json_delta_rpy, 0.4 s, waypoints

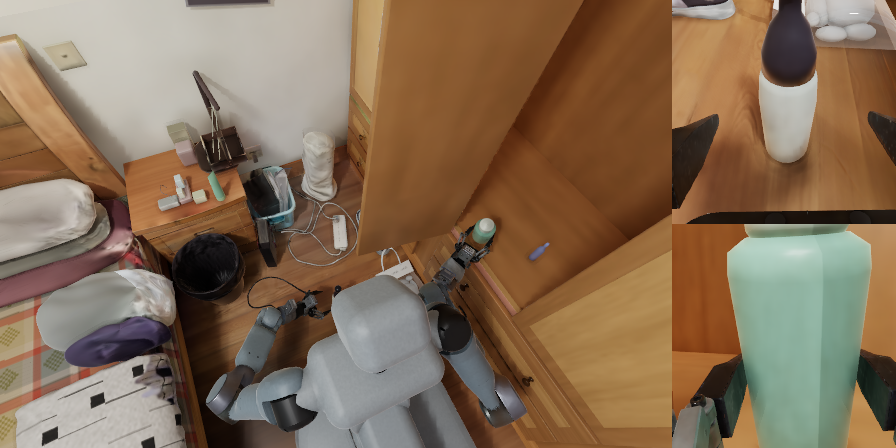R 232 -559 626, 39 -88 29, -92 -40 3, 64. L 374 -23 135, 8 -87 -49, -100 -10 0, 94. Camera -100 143 1632, 47 -21 -86, -40 -92 0

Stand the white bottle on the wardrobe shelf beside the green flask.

{"right": {"position": {"x": -33.5, "y": -120.3, "z": 0.8}, "rotation": {"roll": 14.4, "pitch": 3.9, "yaw": -12.8}, "grip": 0.23}, "left": {"position": {"x": -0.1, "y": 2.1, "z": -2.7}, "rotation": {"roll": 0.3, "pitch": 0.0, "yaw": 0.0}}}
